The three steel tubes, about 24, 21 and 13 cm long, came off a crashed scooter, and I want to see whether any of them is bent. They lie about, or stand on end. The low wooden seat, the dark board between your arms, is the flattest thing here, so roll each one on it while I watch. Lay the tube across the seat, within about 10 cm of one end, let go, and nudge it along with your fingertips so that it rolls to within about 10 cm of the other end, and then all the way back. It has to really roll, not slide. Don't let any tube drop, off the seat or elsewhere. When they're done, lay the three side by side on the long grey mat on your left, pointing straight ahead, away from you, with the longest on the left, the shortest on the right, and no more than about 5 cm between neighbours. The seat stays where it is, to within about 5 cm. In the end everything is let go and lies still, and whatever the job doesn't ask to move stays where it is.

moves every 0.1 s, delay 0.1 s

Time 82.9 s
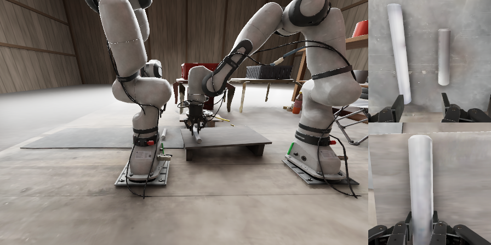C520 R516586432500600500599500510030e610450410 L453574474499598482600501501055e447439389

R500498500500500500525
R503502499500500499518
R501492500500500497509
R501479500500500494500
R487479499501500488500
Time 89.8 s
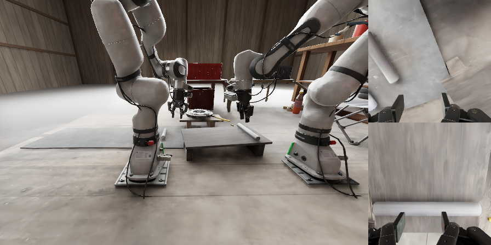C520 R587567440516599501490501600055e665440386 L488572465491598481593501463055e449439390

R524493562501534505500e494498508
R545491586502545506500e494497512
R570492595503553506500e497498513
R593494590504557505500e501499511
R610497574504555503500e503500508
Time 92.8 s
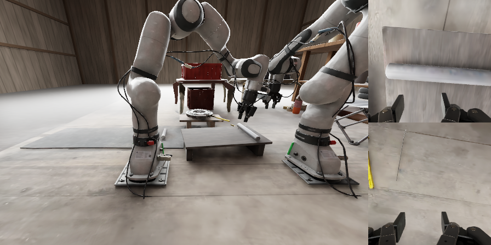C520 R656563497500600500599500517054e665440392 L592572448483598498520501402055e499453418

L524506480500506500500e516511498
L507502495e506504499
L499500503
L499501503
hold
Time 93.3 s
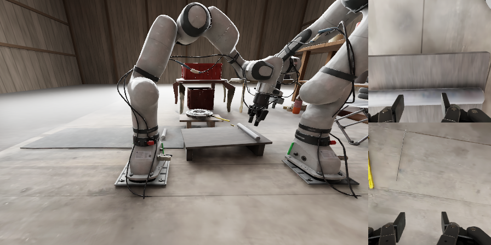C520 R656563497500600500599500517054e665440392 L600574441483599498512500401055e506459418

hold
L504515502
L508529504
L511536506500501500500
L507525504
L502511502
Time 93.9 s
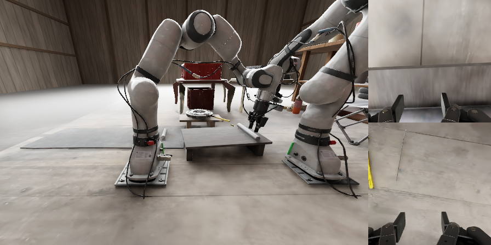C520 R656563497500600500599500517054e665440392 L603585441483598498511500401055e510462419

L491503500
L482503499
L471500498
L465499498
L460501496
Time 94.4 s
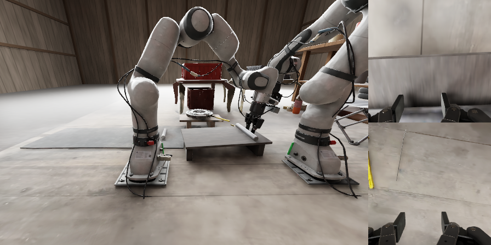C520 R656563497500600500599500517054e665440392 L593586441483598499511500401055e505458418

L462502496
L464501495
L465500496
L463501496
L463501495
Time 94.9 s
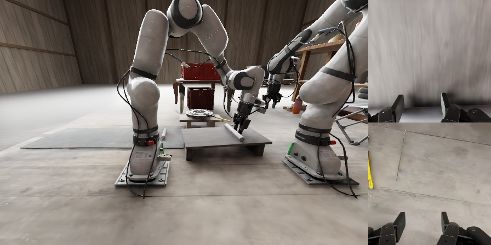C520 R656563497500600500599500517054e665440392 L575586439483598498511500401055e494449414

L463501495
L463500495
L463501496
L463501496
L463501496
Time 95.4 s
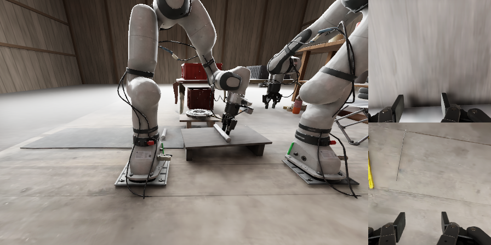C520 R656563497500600500599500517054e665440392 L558586437483598498511500401055e483444410

L464500496
L464500496
L464500496
L464500496
L464500496
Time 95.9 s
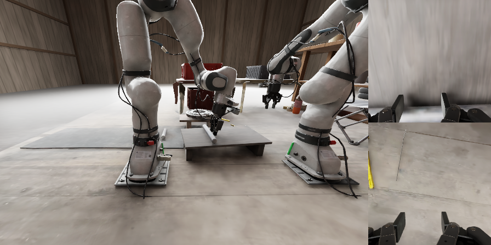C520 R656563497500600500599500517054e665440392 L538586435483598498511500401055e470440403

L466500496
L469500497
L476500498
L480500498
L486501498
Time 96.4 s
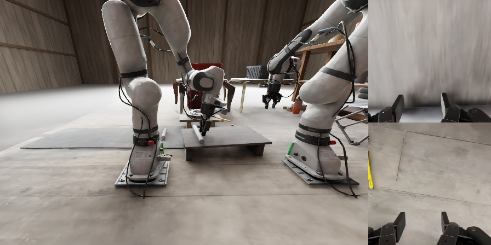C520 R656563497500600500599500517054e665440392 L524586433483598498511500401055e458438397

L489501499
L497486500
L502471501
L503475500
L500492499
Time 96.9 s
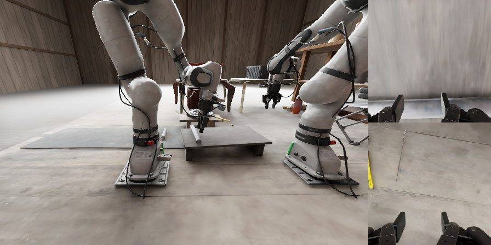C520 R656563497500600500599500517054e665440392 L522579433483599499511501401055e452438394

L499506499
L501503500
hold
hold
L494499499495500497500
L487498499490499493500
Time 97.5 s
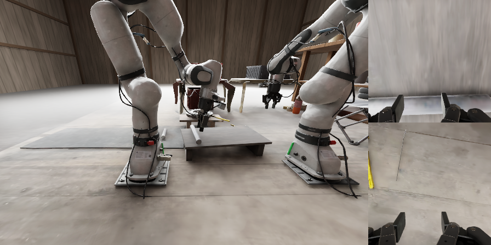C520 R656563497500600500599500517054e665440392 L522579433484599497511498401055e448439393

L481497499487499490500
L482497498488499490500
L490499498495477498500
L497500499500456507500
L501500499503451511500
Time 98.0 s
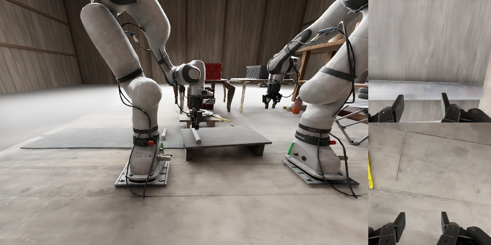C520 R656563497500600500599500517054e665440392 L515578433497598480535483408055e440440391

L501500499502450511500
L500501501502450511500
L500501500502450511500
L501501500503450511500
L500500500503450511500
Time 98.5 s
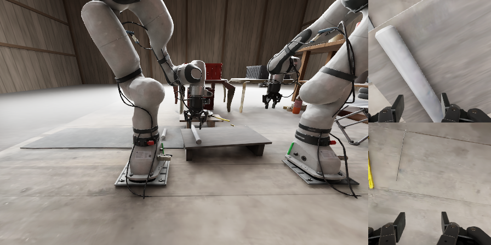C520 R656563497500600500599500517054e665440392 L516578433496598480597499477055e445440387

L500512499502473506500
L500524499500494502500
L499525500500500500490
L501516501500500500490
L501503501500500499460
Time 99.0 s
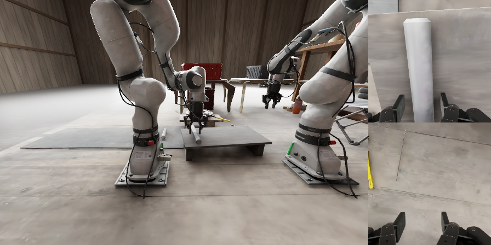C520 R656563497500600500599500517054e665440392 L515586433495598481599507510049e452439390

L500501500500500500460
L500501500500500500460
L500501500500500500468
L500501500500500500471
L500502500500500500471
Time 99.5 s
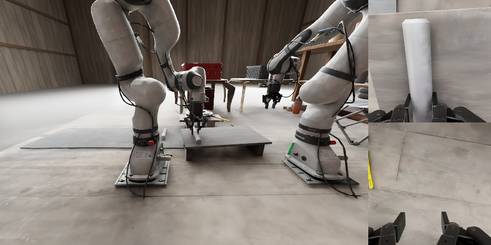C520 R656563497500600500599500517054e665440392 L516586433495598481599507510029e452439390

L500485500500500500471
L500469500
L500454500
L500452501
L499474501
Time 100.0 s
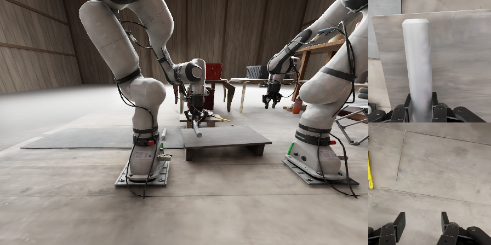C520 R656563497500600500599500517054e665440392 L516574432496598481599506510029e444441382

L500490502e499502492
Le504500497
L501498501
L502496501
L501496500
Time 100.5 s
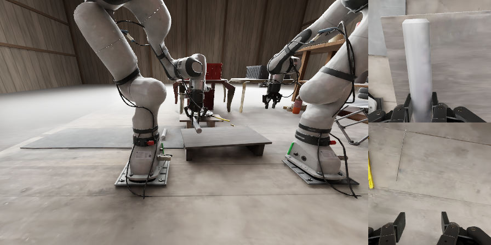C520 R656563497500600500599500517054e665440392 L516571433495598481599507510029e442442378

L501497500
hold
hold
hold
L498500505e501499502
L492502520500501499490e505497508
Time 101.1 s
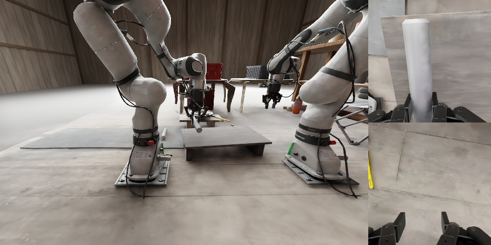C520 R656563497500600500599500517054e665440392 L516570433496598481599507510029e442442379

L482505540499502497490e510494517
L469510558499503496490e515492527
L455514566500503496490e515492533
L439518567501503497490e511494535
L425521562501504498490e508496536
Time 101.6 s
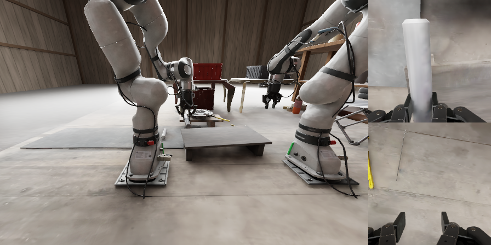C520 R656563497500600500599500517054e665440392 L497575461502598480600500506029e446439390

L414524552501504499490e506498535
L412523538501504501490e503499531
L419520523500503502490e500501525
L436516512500503502490e498501519
L462510506e499501512
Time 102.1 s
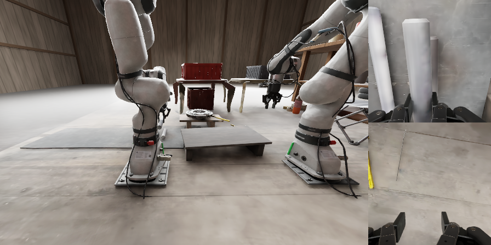C520 R656563497500600500599500517054e665440392 L454585478500598481600500502029e448439403

L487504502e500500505
hold
L502500500
hold
hold
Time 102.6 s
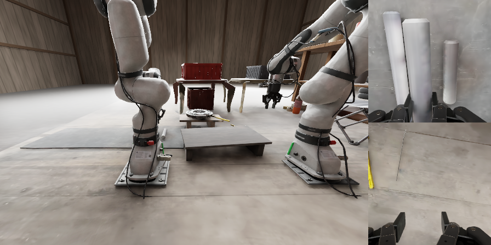C520 R656563497500600500599500517054e665440392 L451586479500598481600500501029e448439406

hold
L501512499
L501524499
L501533500
L501531502500500501490
L501528502
L500528501
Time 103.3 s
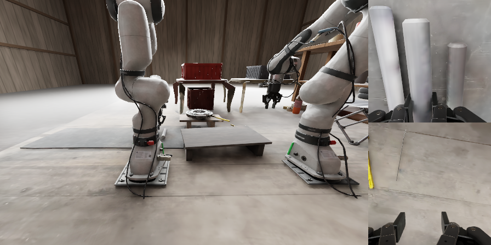C520 R656563497500600500599500517054e665440392 L451598478498598481600502500029e454440418

L500522501
L500514502
L501506502
L500505500
L499503499500500500514
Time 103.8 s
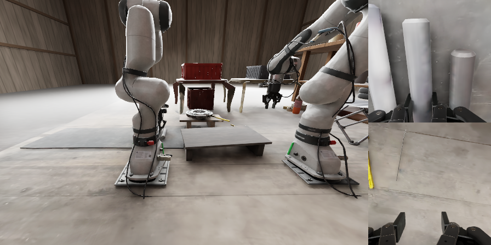C520 R656563497500600500599500517054e665440392 L452607479498598481600502500029e460444428

L499500500500500499509
L499499500500500499509
hold
L499487498
L500473498
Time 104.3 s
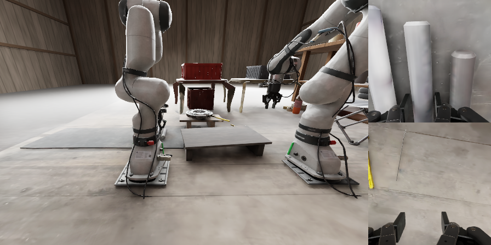C520 R656563497500600500599500517054e665440392 L451605479499598481600501500038e459443426

L499463497
L498465495
L498463496500500501508
L499455497500500501508
L499449497500500501515
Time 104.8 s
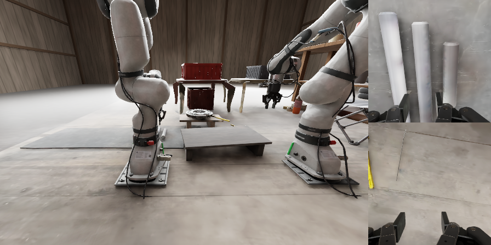C520 R656563497500600500599500517054e665440392 L452586479499598482600501500043e448439407

L499450497499500501508
L500473498499500501506
L500494499
L500508498
L501506499
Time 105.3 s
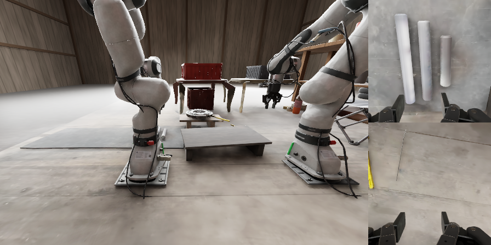C520 R656563497500600500599500517054e665440392 L451570479499598481600502501054e442440390

L501503499
L501503499
L500502500
hold
hold
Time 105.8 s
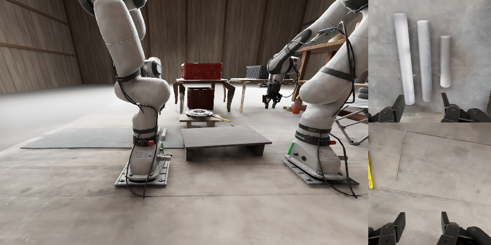C520 R656563497500600500599500517054e665440392 L451570479499598481600502501054e442440391

hold
hold
hold
hold
hold
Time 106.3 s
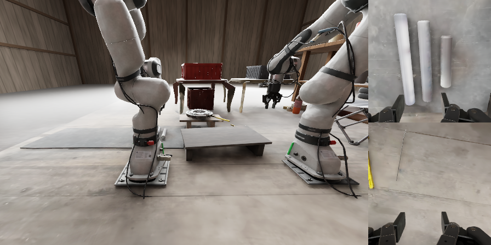C520 R656563497500600500599500517054e665440392 L451571479498598481600502501054e442440391

hold
hold
hold
hold
hold
